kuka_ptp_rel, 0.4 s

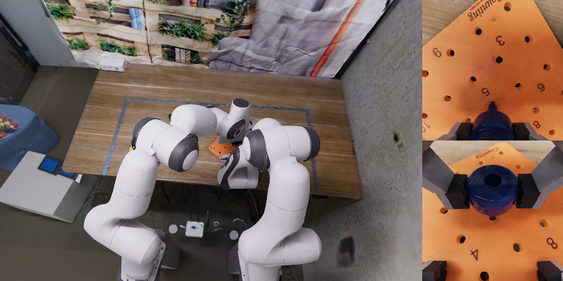R joints 6 35 8 -151 6 211 36, 452 -147 20, 42 10 -90, 24 -97 0, 78. L joints -24 42 -13 -101 2 136 -5, 504 -135 56, -17 -5 -98, 26 -97 0, 33. Camera -104 -27 1222, 47 2 -88, 7 -100 2

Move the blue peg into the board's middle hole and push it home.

L: PTP_REL {A1 -0.13, A2 0.94, A3 0.13, A4 0.52, A5 0.14, A6 0.43, A7 0.00}
L: GRIP(27.9)
